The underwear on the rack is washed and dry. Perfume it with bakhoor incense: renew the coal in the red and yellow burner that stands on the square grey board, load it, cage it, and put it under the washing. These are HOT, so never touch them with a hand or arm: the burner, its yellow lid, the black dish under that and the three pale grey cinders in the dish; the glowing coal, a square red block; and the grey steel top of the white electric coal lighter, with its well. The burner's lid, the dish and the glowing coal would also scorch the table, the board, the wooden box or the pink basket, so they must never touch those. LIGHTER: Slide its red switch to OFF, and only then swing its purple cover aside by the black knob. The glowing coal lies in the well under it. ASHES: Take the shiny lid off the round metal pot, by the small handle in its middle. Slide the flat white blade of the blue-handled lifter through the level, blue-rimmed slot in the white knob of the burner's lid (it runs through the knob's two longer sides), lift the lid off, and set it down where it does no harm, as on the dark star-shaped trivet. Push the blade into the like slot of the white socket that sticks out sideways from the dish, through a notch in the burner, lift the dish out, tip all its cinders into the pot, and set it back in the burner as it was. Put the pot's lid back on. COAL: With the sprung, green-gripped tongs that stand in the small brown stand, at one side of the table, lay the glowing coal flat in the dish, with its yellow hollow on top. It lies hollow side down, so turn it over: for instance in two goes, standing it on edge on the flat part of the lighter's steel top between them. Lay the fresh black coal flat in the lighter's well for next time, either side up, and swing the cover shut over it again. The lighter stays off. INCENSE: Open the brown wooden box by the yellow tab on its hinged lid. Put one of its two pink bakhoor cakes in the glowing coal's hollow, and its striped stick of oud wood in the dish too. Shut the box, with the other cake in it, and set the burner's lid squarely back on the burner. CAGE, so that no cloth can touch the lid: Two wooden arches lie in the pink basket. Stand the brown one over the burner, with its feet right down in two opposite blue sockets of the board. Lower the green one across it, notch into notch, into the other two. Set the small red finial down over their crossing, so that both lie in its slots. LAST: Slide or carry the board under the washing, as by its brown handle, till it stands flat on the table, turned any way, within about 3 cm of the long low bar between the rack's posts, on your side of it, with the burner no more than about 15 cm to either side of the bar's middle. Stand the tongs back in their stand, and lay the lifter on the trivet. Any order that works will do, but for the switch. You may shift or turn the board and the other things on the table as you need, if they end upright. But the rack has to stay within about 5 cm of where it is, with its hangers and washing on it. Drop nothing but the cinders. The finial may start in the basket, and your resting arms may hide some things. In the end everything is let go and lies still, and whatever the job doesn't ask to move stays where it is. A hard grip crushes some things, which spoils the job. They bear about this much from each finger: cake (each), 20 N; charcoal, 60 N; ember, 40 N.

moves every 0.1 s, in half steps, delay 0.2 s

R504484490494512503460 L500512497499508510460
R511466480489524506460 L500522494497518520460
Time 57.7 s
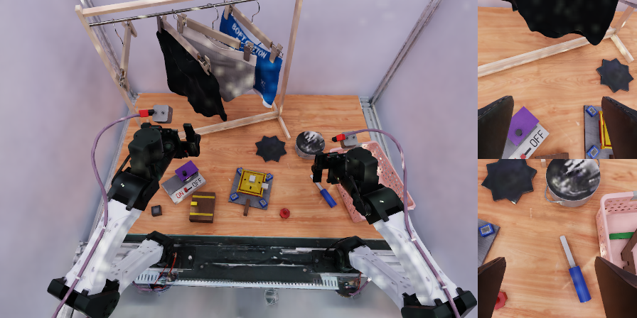C560 R570687354487550586599501514082 L459660366521526594597482483082

R514456483486538509460 L499536490494528531460
R521446493486548511479 L500544486493536538482
R527466504483556511484 L506548483493542544486
R531484511479560510494 L510550482493546547495
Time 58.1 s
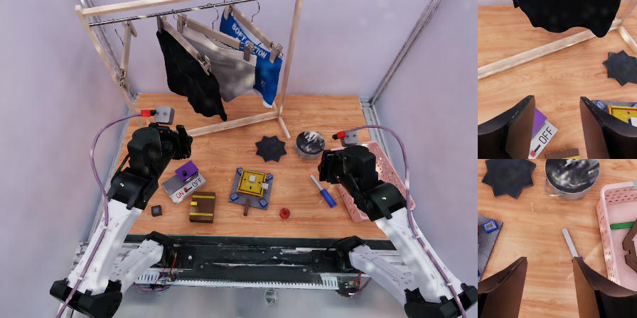C560 R569683353493555583600504505034 L457663365524530592597491477035

R528494520480562509500 L510550482493546547500
R524498527482560510500 L508554483492546545500
R523504537484560510500 L506554483492546545500
R520510545484560510500 L504554482490546547500
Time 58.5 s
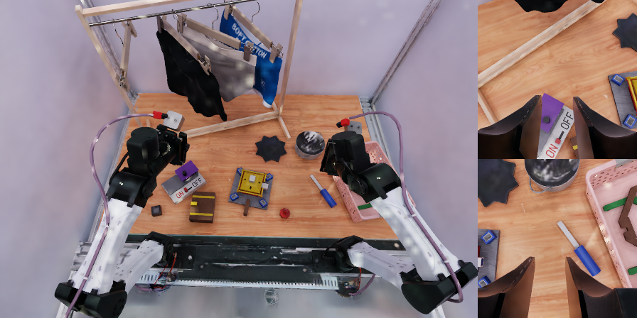C560 R571683356511566574598507479029 L457670363533540586591510460031

R518518555486560509500 L506554480490546547500
R519524564486562509500 L506552480492546545500
R519530569487560507500 L503546480494544542500
R517532571489556506500 L503540480494542540500
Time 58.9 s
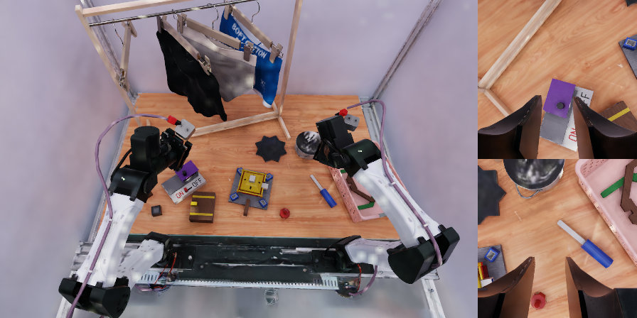C560 R570688365524575561589507456029 L457678362539552576578526443031

R517522557493546504500 L503532483496536533500
R516522555494542503500 L503532486494532528500
R516524558494540503500 L501530487494530528500
R514528565494540503500 L503528486496530527500
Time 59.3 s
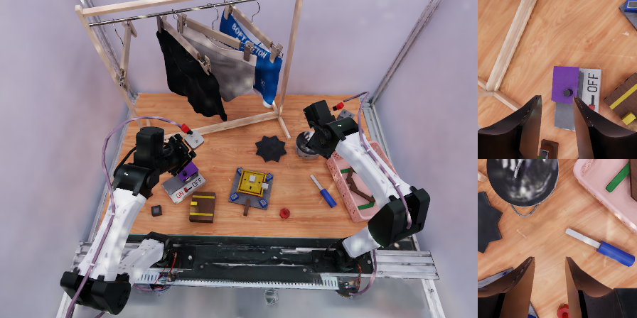C560 R570696375533581548577506437029 L456683360540561568562536431031

R513540569492540500500 L503530486494532528500
R511542565492538500500 L504528484494532528500
R507542566492536500500 L506532486494532528500
R511524542494528500500 L507522487496526521500
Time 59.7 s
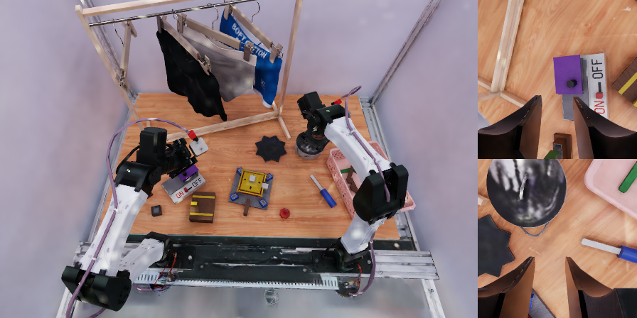C560 R569704387538584538566504425029 L455688359539568562548542423031

R513526541494524500500 L504522487496524521500
R511530542493524499500 L503526486496524524500
R507538558493524501500 L501532484493526527500
R507534541492520500500 L501528487494522523500
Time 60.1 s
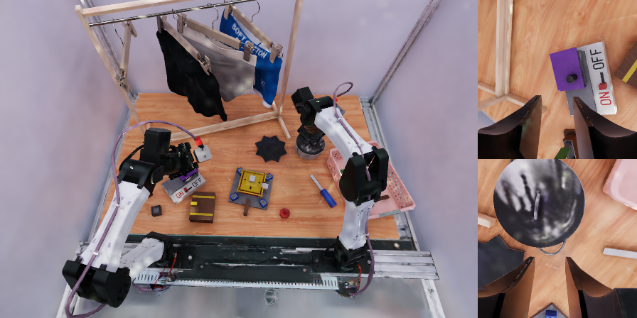C560 R568711397541586531556504417029 L455691358538573556533546418031

R511520511492514500500 L499536484492526528500
R513496490494510497500 L497542480492530534500
R513482490499506499500 L497550477490536541500
R511482494 L494554477489538545500
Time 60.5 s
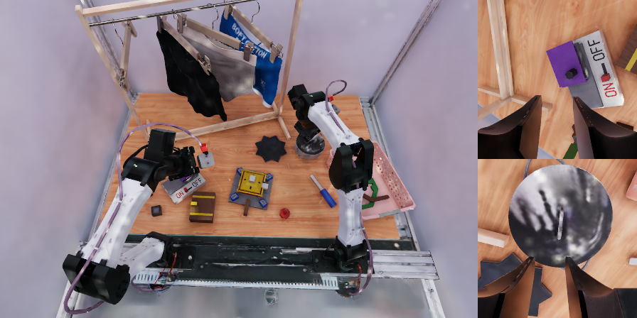C560 R568717401542587526551501414029 L455694357535578551520547414031

R511484494 L491554477489540545500
R513484496 L490552479489540548500
R508488497 L489552477489540548500
R507490499 L489552477489540548500
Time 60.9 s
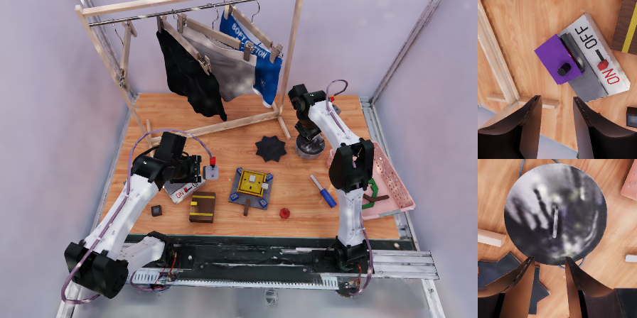C560 R569715401542587525550500413029 L455702355526587541492545411031

R504492499 L487552479490540547500
R503494500 L484550479489540548500
R501496501 L484548479490540550500
R501496501 L484548479490542550500
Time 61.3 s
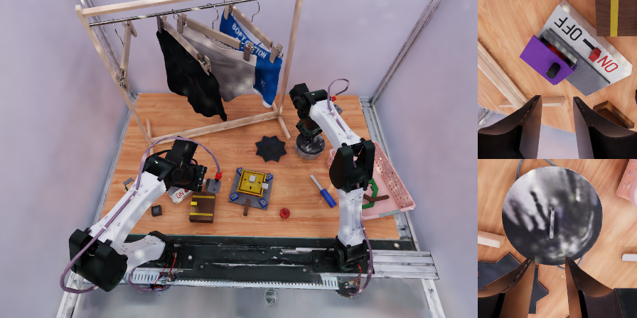C560 R569715400542587524549500413029 L454708353515592535470538412031

R501496501 L484548479490540550500
R501496501 L483546480490540550500
R501496501 L484542482492538545500
R501496501 L484536484493534541500
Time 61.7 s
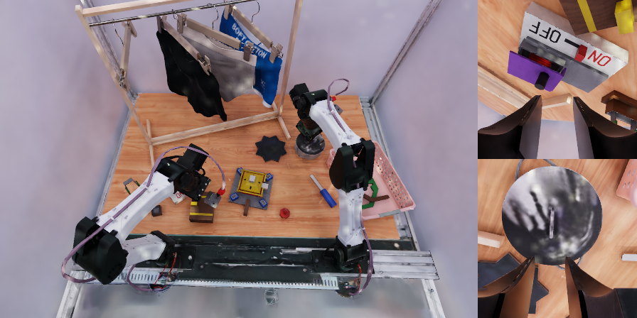C560 R569715400542587524549500413029 L453716351502596529447525419031

R501496501 L486528489494530537500
R501496501 L490516493497520525500
L492514494497518523500
L492514494499518521500
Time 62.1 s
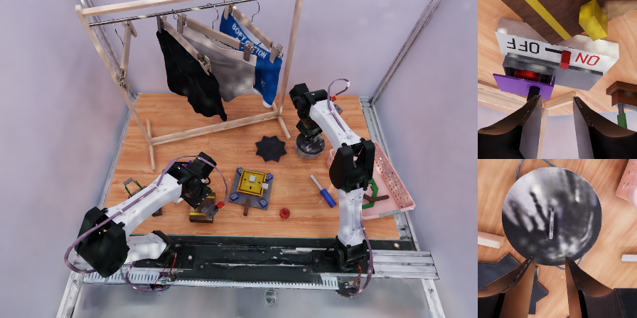C560 R569715400543587524549500413029 L452721349489596527432512428031

L491520492496520524500
L493522490494520525500
L493518490494518523500
L493512493497514517500
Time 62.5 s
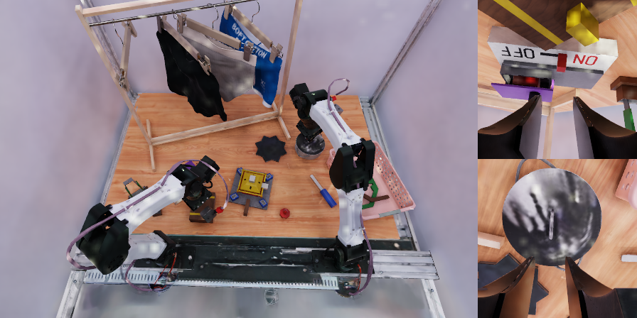C560 R570714400543587525549500413029 L452723348483595526426506433031

L492506494499510513500
L493502496499506510500
L494500494497504508500
L496500493499504507500
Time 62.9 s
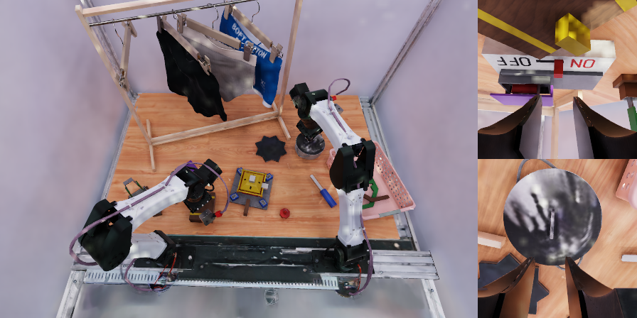C560 R569714401543587525549501413029 L451724349481595527424503435031

L496502493499504507500
L497502494499504507500
L494502494497502506500
L496502496
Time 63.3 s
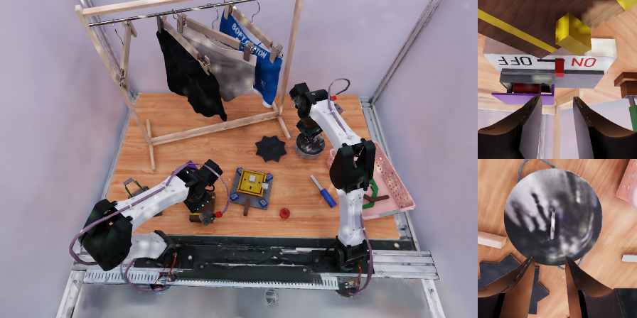C560 R569714401543587525549501413029 L452724349480594528423503436031

L496502496
L496500496
L496500496
L497500497
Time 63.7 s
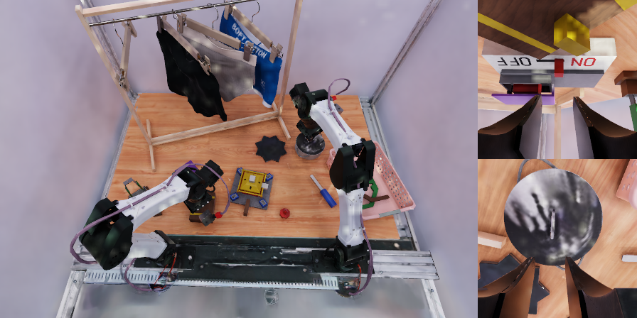C560 R569714401543587525549501413029 L451724348479594527423502436031

hold
hold
hold
hold
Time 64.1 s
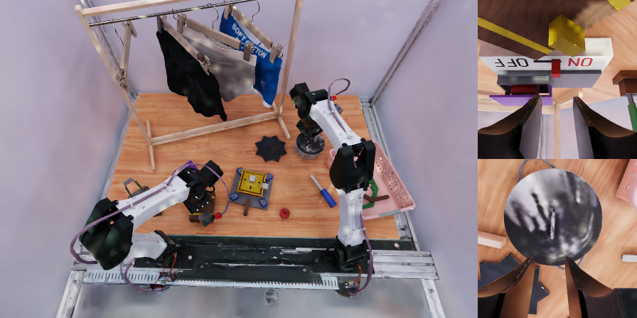C560 R569714401543587525549501413029 L451724348479594527423500436031

R504508501499506499500 L503506506501502499500
R508514503500510500500 L503512511
R513518504500514500500 L501518513
R516524507499516499500 L500522517503500497500
R520530508497514500500 L500524517504500496500
R518536510496512499500 L500522520506500494500
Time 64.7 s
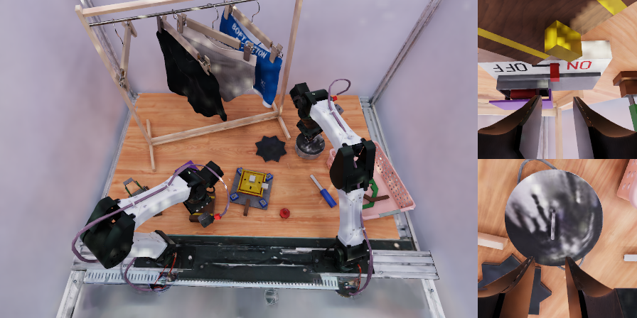C560 R570714401543587525546503411029 L450727348477594525422498438031

R518542510496510499500 L501522518506500494500
R514548511494508497500 L503522520506500494500
R513552510494506497500 L501522518506498494500
R517558506492504497500 L501524518506498494500
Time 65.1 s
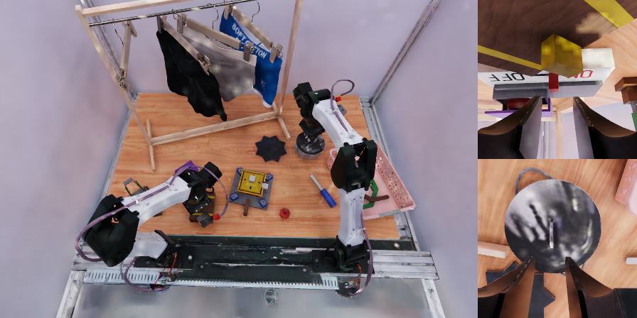C560 R572714402544587524543504410029 L450730349477594526421498438031

R517562503492504497500 L503522517506498494500
R518562504492504497500 L503522517504498496500
R513552504492502497500 L511514520504498496500
R508542503492500497500 L518508524504496496500
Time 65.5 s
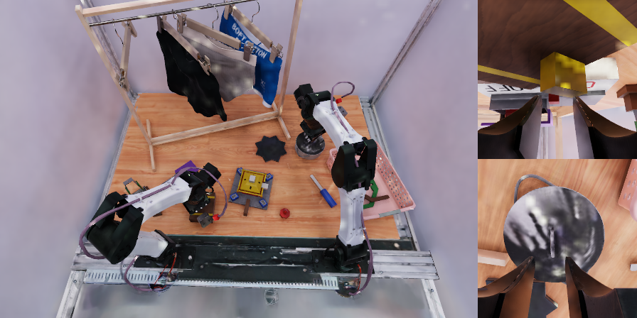C560 R574718403544587523541504409029 L449733350477594525421498438031

R506540500492500497500 L524502527504498496500
R506538500492500497500 L527496532506496494500
R506538497490500499500 L531494531507498490500
R506538497489500497500 L534492531507498490500
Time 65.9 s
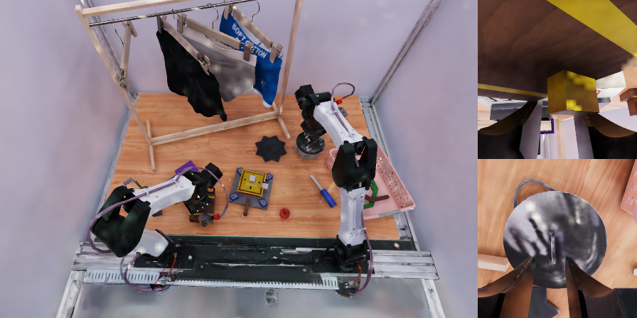C560 R574719404544586524541505409029 L449735352475594524422495438031

R506536497490500499500 L535490530508498489500
R504524496493500499500 L538490530507498490500
R500506497 L535490527507498490500
R499498499 L533490524508498489500
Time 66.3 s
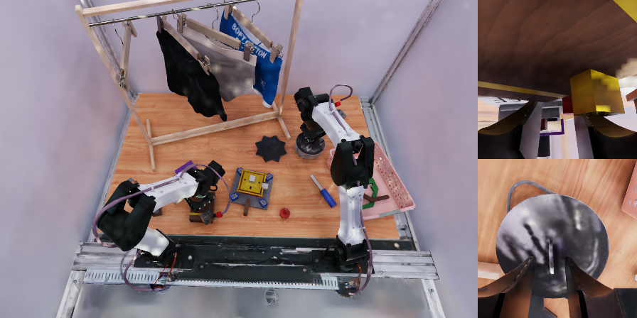C560 R575724403545587520540500408029 L451735354474594524422495438031

R499496499 L525490520508498489500
R499496499 L524490518508498489500
R499496499 L523490517507498490500
R499498499 L523490517507498490500
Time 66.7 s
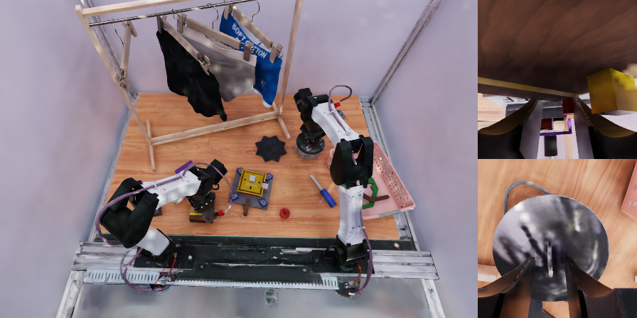C560 R575724403545587520540500408029 L453735355475594524422495438031

L521492516507498490500
L518494513506498492500
L511498508503498494500
L507498504
hold
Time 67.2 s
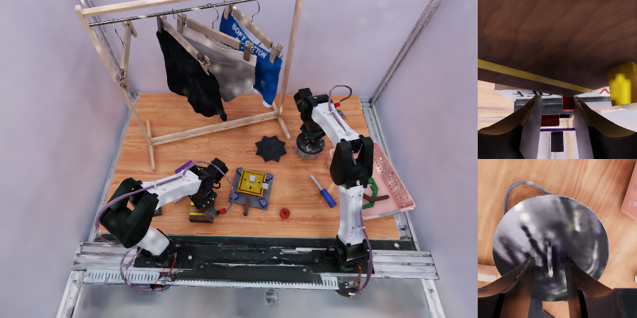C560 R575724403545587520540500408029 L455734356478594526422499437031

hold
hold
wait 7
R500498500500500500471 L503472492
R500498500500500500471 L504446482
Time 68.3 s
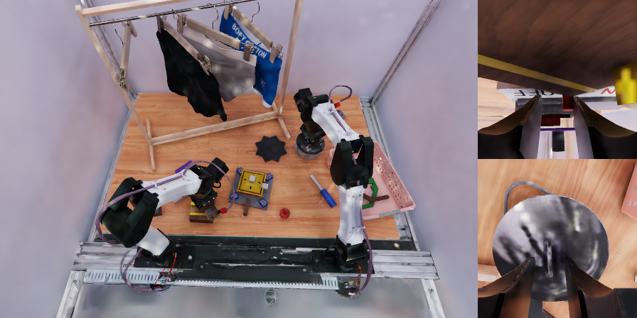C560 R575724403545587520540500409029 L455734356477594526423499437031

R499498501500500500482 L500424483500488492500
L491410489500474483500
L480420494496460479500
L459444479484452482500
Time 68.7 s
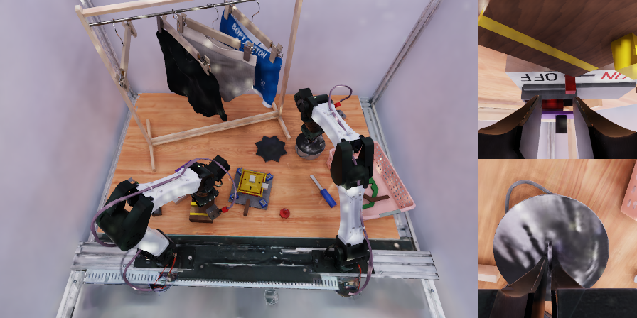C560 R575724403545587520540500409003 L460722359485594531425510435031

L448468470476448484500
L452476466475448483500
R501480501 L458480469476448482500
R503460503 L462486470476448479500
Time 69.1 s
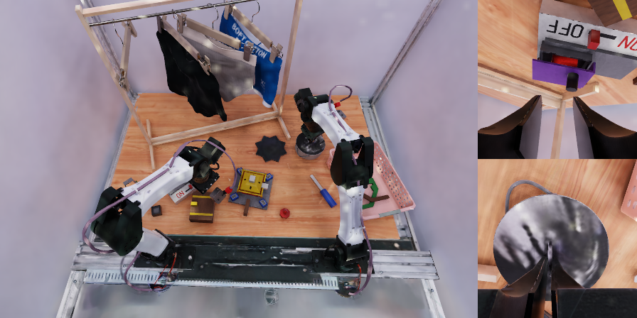C560 R575724403545587520540500409003 L457713361492596527443517420031

R516446527511498500498 L463494472476448479500
R528446554523498500498 L466498472476450479500
R531468548518498499498 L473504470477462486500
R550478555520500500498 L477508469477464486500
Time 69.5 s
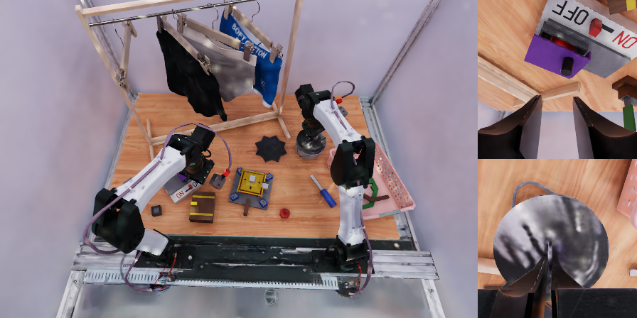C560 R576718405545586522541502409003 L454709363498597523462520410031

R562482565523498500498 L479510470479464484500
R565486571524498499498 L479508473480464486500
R575500563518498499498 L477508477482462484500
R575514552511496500498 L479510479482462482500
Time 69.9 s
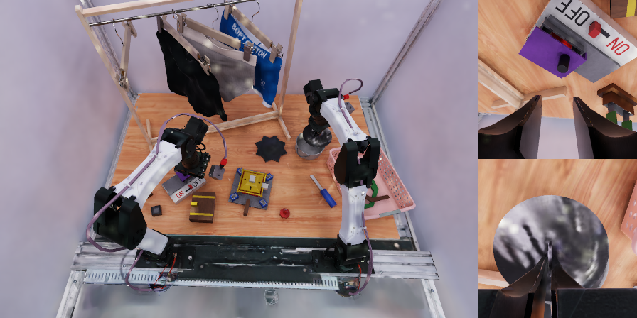C560 R586716411546585527540508409003 L452707363504598519480520404031

R569524544506496500498 L480512477482464482500
R569544530499496501498 L483514477482462482500
R568558520492496503498 L484516479480462480500
R559558514490494501498 L484516479482464482500
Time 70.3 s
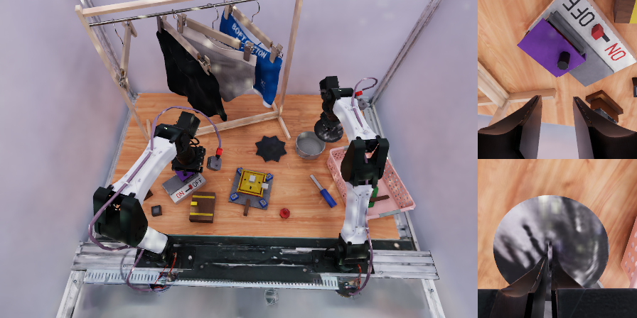C560 R597718414547584528539508408003 L450707364510598518494519402031

R555560507487494501498 L484520482480460477500
R547558504486496503498 L484522484483456475500
R530542507492496503498 L490520484484464479500
R514526511 L493524490486462477500
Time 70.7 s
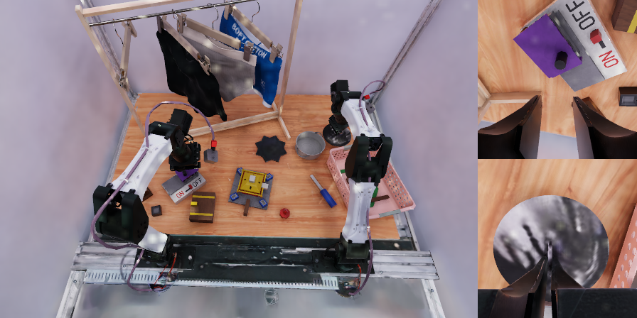C560 R607726413547586520539500408003 L448708364516597516512514402031

R504506516504496504498 L493530490486458475500
R499506518507496504498 L492542494486456472500
R499516521508496503498 L489550492484456473500
R500522523508498503498 L494554486484462476500
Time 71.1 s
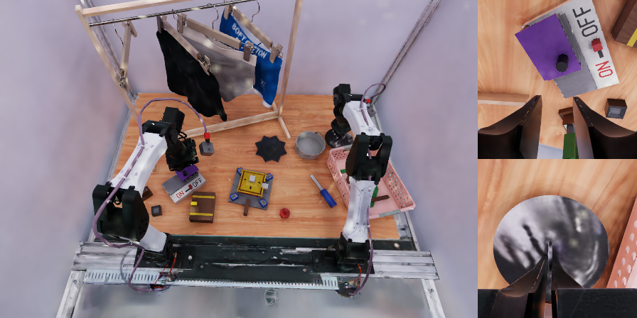C560 R608730412547587517540497408003 L446710367524595519533511406031

R500524520508498503498 L499548482484472482500
R499524516506498503498 L503536480486482486500
R500526514506498503498 L501528479487488490500
R500526511 L500526475487492493500
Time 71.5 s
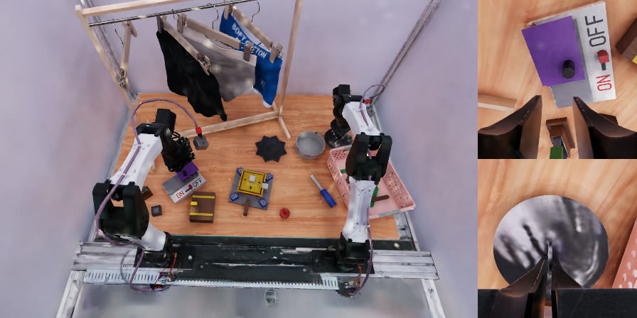C560 R608732413547587519540498408003 L446713368528594521544507410031

R500528511 L499526473486492494500
R500528511 L497526472486494494500
R500524514506498503498 L496526470486494494500
R500518514506498503498 L497522475487494496500
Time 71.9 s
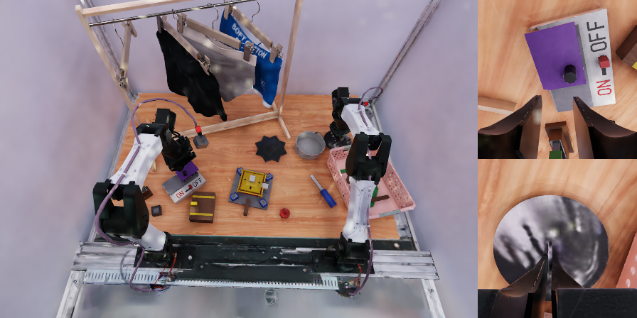C560 R608735413547587518540498408003 L446713368529593521544506411031

R500512514506498503498 L497514483492496497500
R500512514 L501504490
R500512511 L500502492
R500512511 L500502494
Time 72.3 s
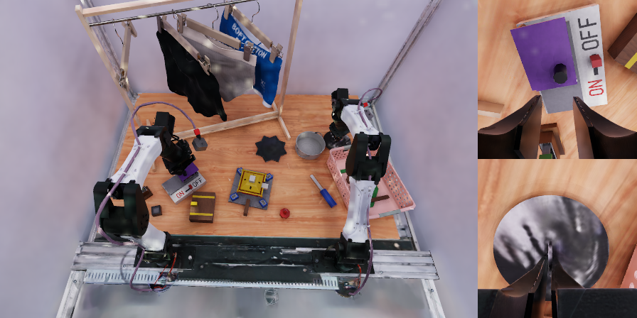C560 R608736413546586519540499408003 L446716365530594518547502412031

R500512508 L499500496
R501512504 L499500496
R503508503
R501506501
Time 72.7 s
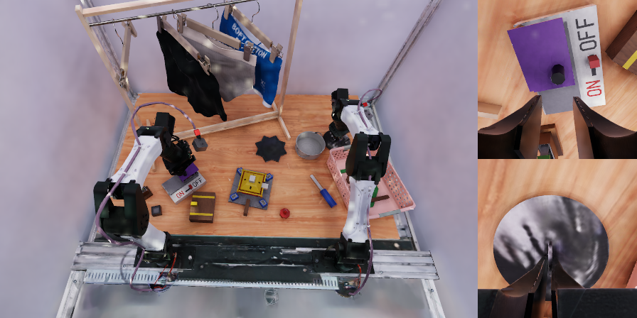C560 R608737414545587521541501409003 L446716365530594517547501412031

hold
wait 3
R500500500500502500526 L503506506
R500500500500502500526 L506514511503498500500
R500500500500502500522 L507522513
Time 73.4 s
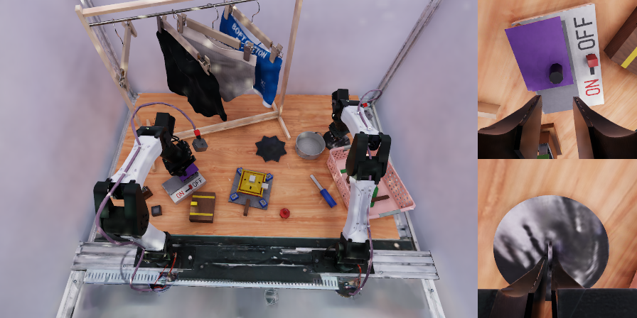C560 R608737415545587521541501409006 L446716365530594516547500412031

L509528517
L510528521
L513526524507498501500
R486474492 L516526521504500501500
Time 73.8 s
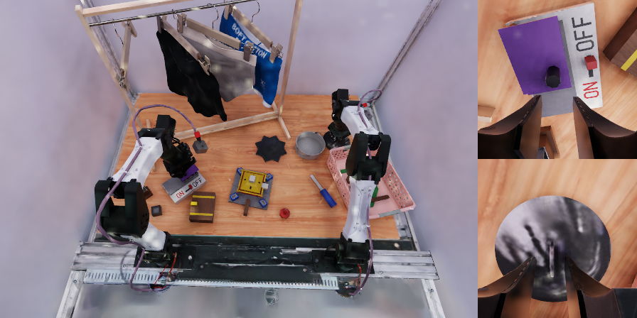C560 R608737415545587521541501409028 L446720364530594515548499412031

R473450484 L516526516
R467424473496496501515 L511520514
R466400466496490501515 L509512514
R466388466497486503511 L506504517506500503500
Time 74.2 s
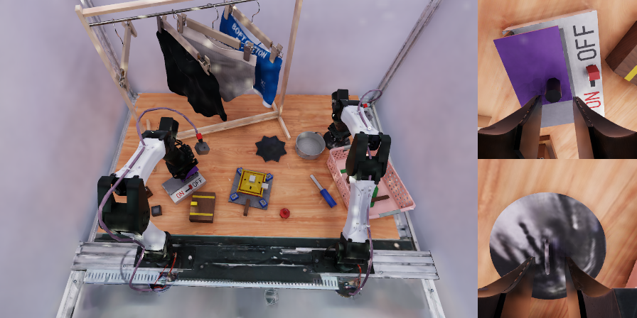C560 R607736412545588517540497409037 L447724364531594514548498412031

R467374459500482506500 L501502521506506503500
R469362455501478507500 L494502523506510503500
R467362448501474507500 L489500525506516503500
R470386459501478504500 L489496525507514501500
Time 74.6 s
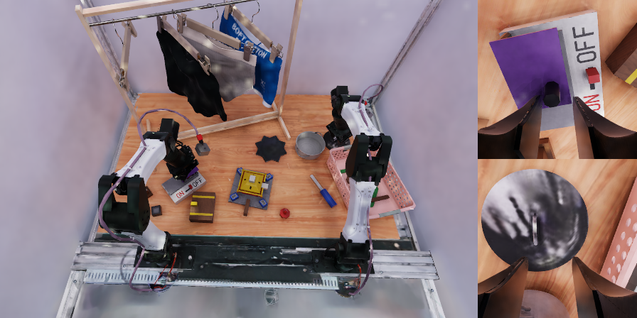C560 R604725406542590515545494411043 L447725364530594513547497412031

R469392455500476506500 L486492528507516501500
R467398451499472507500 L485492530507518501500
R465392439499468510500 L480492531504520501500
R470398451503472508500 L484492527506516500500
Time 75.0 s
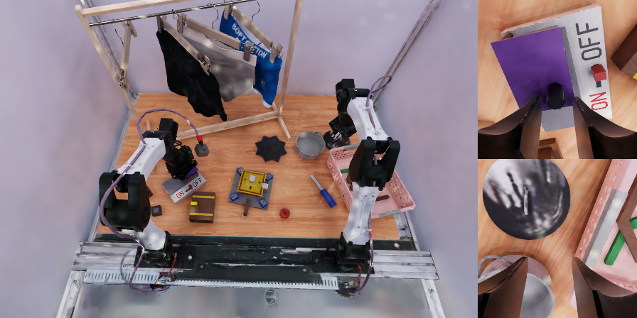C560 R602715401538591516553492416043 L445725366531594512542498409031

R469396443504470507500 L482492530506520500500
R467404436503468508500 L480492531506524500500
R464406428500464508500 L473492538504528501500
R467422436500470506500 L476492535504522501500
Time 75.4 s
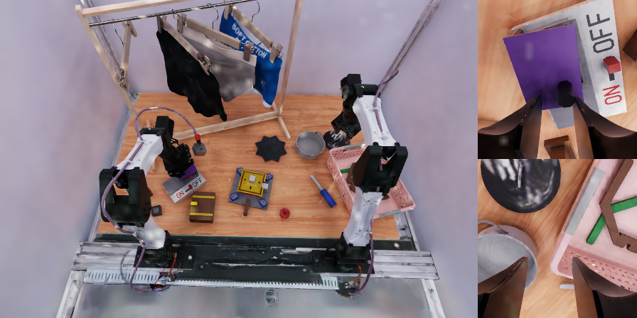C560 R599704394532592520563495422043 L442725368532594509535497406031

R466428429500468506500 L480492542507522501500
R464434422499464507500 L483492548507524501500
R463432412500458508500 L483492557506526500500
R470438431503466508500 L487492552508520500500
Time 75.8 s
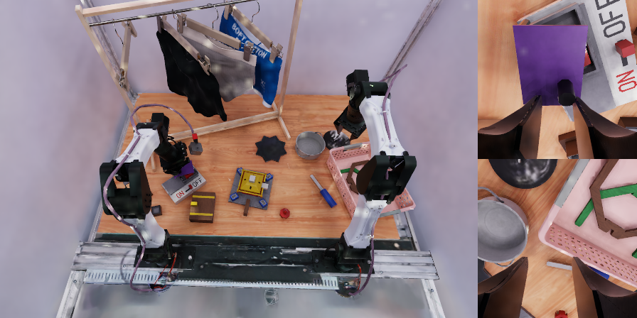C560 R596695386527593523572496431043 L439725371532595504526495404031

R469442427507464507500 L493492561511520500500
R467450422507460507500 L497492568513522499500
R466460421506458506500 L502492572513522499500
R463458418513452507500 L509492585516524499500
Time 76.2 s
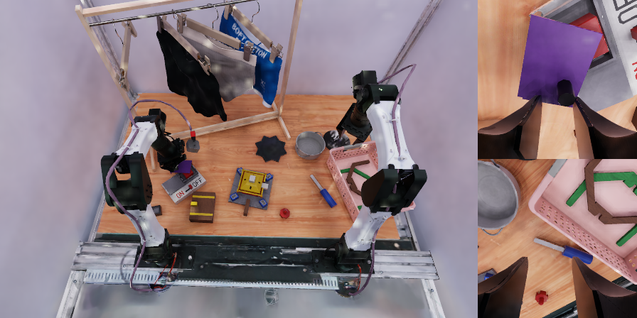C560 R594689377521594526580498440043 L436725374532595500520494402031

R462462414517448506500 L516492583513526499500
R466474432516456504500 L517492568510524499500
R467484439521454504500 L518492544507518499500
R467496445527450504500 L516490518504514499500
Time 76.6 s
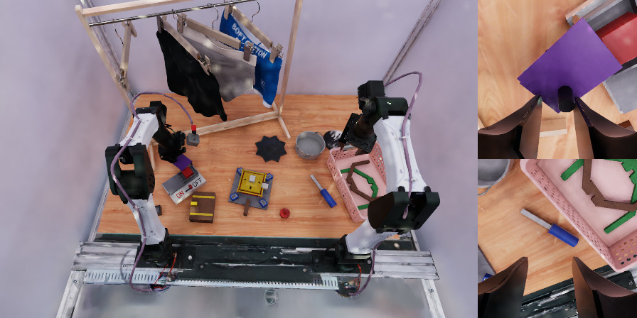C560 R591685363513594531590502456043 L436725387533594503512499401031

R466522438530444501500 L514492508504510499500
R465526439537442500500 L514492508504508499500
R467536456544442498500 L513492510504506499500
R470546470545442497500 L514492508504506499500
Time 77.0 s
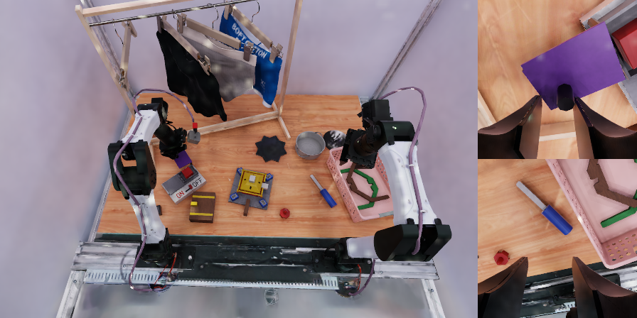C560 R587690349504591542597506479043 L436725388533594502509499400031

R476532496537454497500 L511492508503506497500
R479536507538458496500 L507492507
R480544514541460496500 L503494506
R480550509538464496500
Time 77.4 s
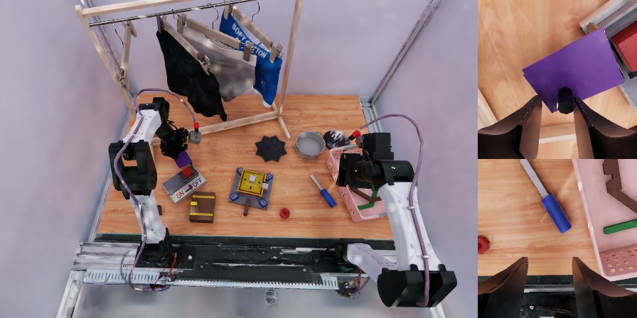C560 R585699343496585552600505499043 L438724388534594502506500400031

R482552510540466494500
R486548525545466494500
R487558527544466493500
R489560528544470493500
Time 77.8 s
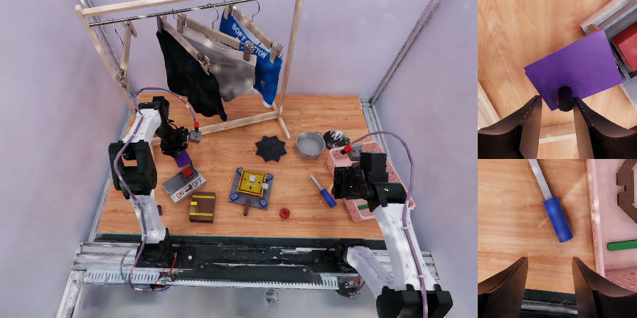C560 R584710341491580560599503511043 L438724389534594503506501400031

R489546537542472494500
R490534541541476496500
R492522540534482497500
R492512537530486499500
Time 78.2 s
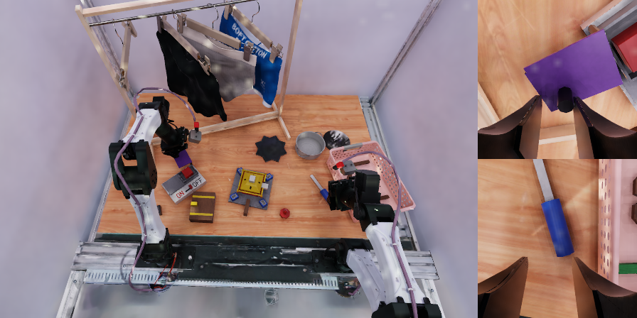C560 R584724340487574566598498521043 L438724389534594502506500400031

R490508533524488499500
R490498527523490500500
R492498523520492500500
R492498520517492500500
